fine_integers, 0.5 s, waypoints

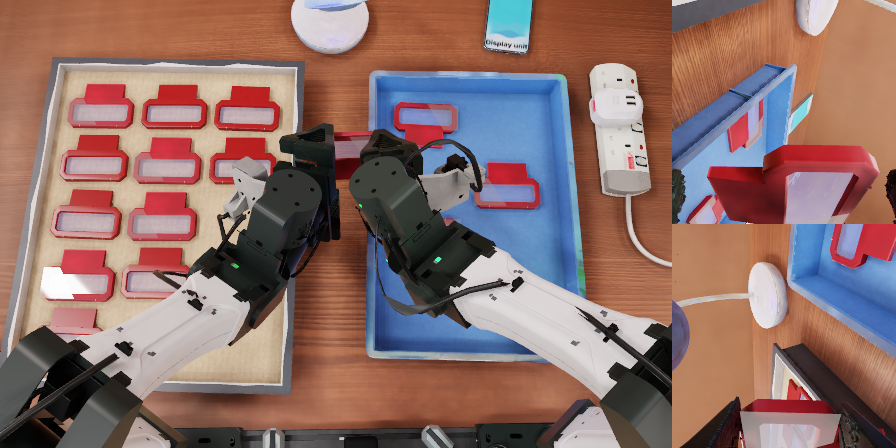R 362 -31 146, 84 13 -52, -52 -6 -85, 45. L 353 34 132, 81 -36 -47, 52 4 85, 91. Camera 35 22 888, 30 0 -95, -1 -100 -1
36219,-3117,14551,-16780,14723,-8085,4531,35339,3391,13203,16147,13612,5553,9096

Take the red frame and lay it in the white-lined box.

36222,-3114,14557,-16778,14722,-8085,3106,35961,3047,13021,16171,13556,5546,9120
